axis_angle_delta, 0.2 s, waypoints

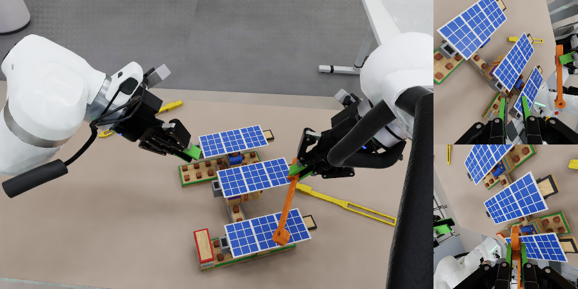R 389 -160 203, -4 59 -81, -19 -80 -57, 14. L 407 60 214, 1 -74 -67, -26 -65 71, 24. Camera 7 -29 738, 63 5 -77, 8 -100 0

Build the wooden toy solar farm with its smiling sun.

right position: 1.2 3.4 -0.2; rotation: 0.70 0.38 -0.61 5.0; gripper: 0.0
left position: 0.0 -0.1 -0.4; rotation: -0.53 0.56 0.63 2.7; gripper: 2.5
